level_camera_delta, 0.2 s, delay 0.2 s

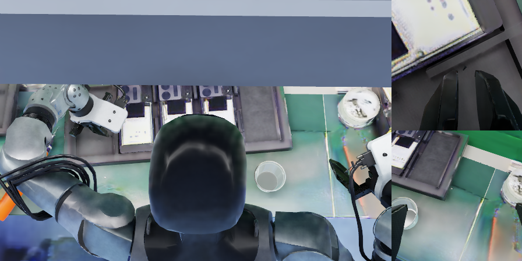R 283 826 257, -34 60 73, 91 2 41, 82. L -192 994 362, 31 94 -15, -41 -1 -91, 12. Camera 1044, 0 94 34, 100 0 0

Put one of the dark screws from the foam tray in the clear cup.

R500500500 L498508500500506499501
